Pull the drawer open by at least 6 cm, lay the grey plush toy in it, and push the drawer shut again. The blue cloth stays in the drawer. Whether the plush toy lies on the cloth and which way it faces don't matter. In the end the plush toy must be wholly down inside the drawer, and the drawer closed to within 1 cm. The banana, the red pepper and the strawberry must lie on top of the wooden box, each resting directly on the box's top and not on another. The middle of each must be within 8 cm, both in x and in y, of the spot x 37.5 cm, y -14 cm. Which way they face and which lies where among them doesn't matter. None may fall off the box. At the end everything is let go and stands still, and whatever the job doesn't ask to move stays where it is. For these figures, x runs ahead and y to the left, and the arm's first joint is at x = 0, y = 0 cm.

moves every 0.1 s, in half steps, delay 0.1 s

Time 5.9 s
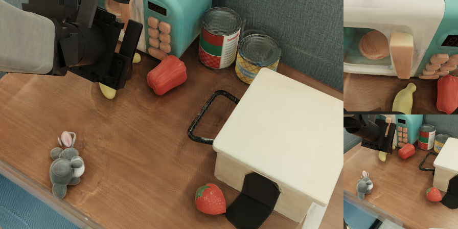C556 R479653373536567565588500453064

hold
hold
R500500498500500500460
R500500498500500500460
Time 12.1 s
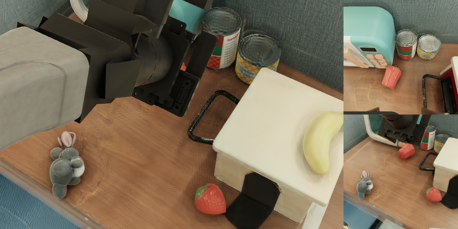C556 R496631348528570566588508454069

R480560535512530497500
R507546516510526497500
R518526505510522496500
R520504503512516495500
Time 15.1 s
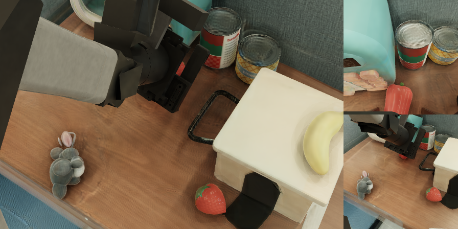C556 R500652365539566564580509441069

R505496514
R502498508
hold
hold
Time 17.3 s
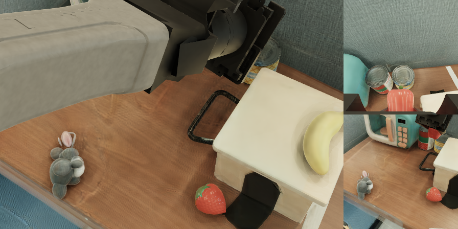C556 R525624354543561567579510440037

R556472421492480508490
R529506448494480508490
R510538469494482508490
R487552487495484510490
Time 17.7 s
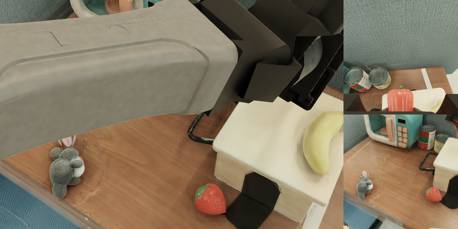C556 R539619341541562567581509442037

R478548495494488508490
R480532501496492506490
R484520503498494504490
R490512503
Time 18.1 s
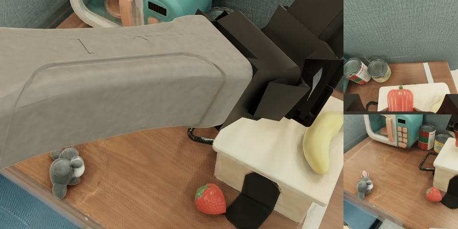C556 R538624339536565567583510445037

R490512503
R490512503
R490512503
R490510501500498502519
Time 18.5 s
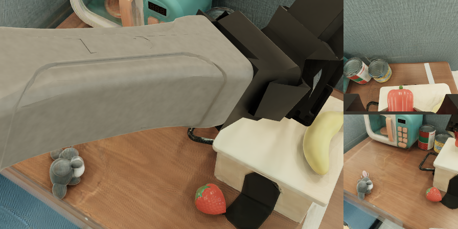C556 R538624340535564568584511446037

R492508500500500502519
R496504500500500500519
hold
hold
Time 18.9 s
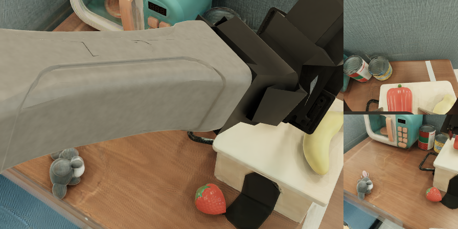C556 R537626339535565568584511446056

hold
hold
hold
R487482481
R474464461
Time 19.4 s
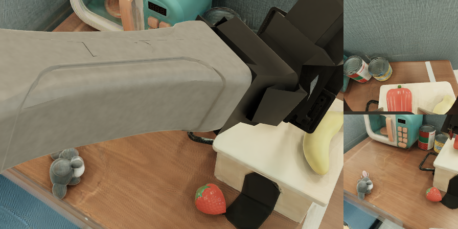C556 R537626339535565568584511446056

R440466421498500498500
R410474388496498496500
R391502365492496496500
R383526364488492499500
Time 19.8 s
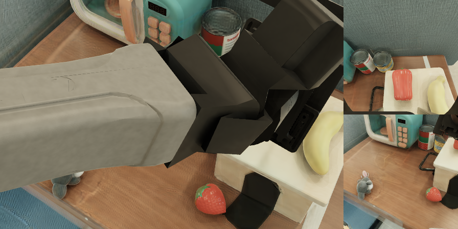C556 R529621328538563568584508446056

R388554376486490499500
R392574383486488499500
R418590420488488501513
R443598451492488500513
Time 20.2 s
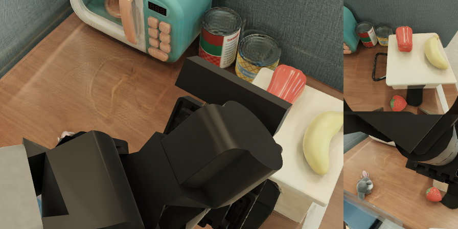C556 R513629308540565565584502446059

R471574483494488500506
R492544496498490496500
R512504503501494490500
R518492505503496488500
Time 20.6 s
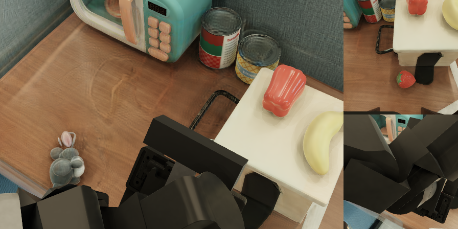C556 R506642303534569564586504450068

R512492501504498492500
R506496500
R504496500
R504496500
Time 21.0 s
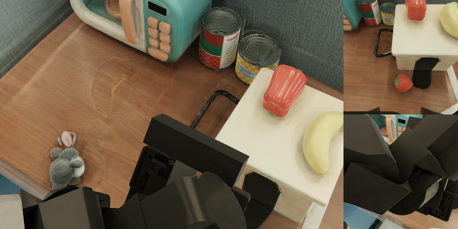C556 R507641304536567565587501451068

R502498500
R502498498
hold
hold
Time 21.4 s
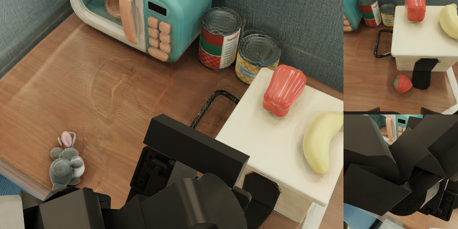C556 R508641304536566565587501451068

hold
hold
R533490528502498492500
R569482557505496482500
R572504568505494484500
